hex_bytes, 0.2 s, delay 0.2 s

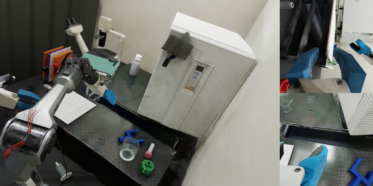R -11 498 732, 33 68 65, 91 -6 -40, 65. L -302 633 735, 96 18 21, 17 -98 6, 34. Camera 786, 15 51 85, 96 -29 0

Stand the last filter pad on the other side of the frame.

7FE800803800800800761800800800800800800B85
